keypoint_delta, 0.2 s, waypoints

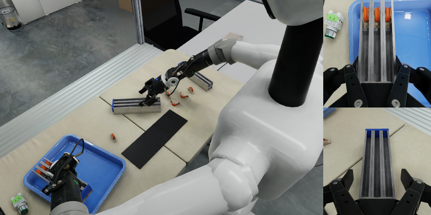R -110 807 773, -76 65 -5, -6 0 100, 83. L -372 789 350, -39 89 23, 51 0 86, 64. Camera 881, 0 75 66, 100 0 0

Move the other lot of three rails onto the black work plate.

R500500500500500495500500504 L496504498476501460520500529
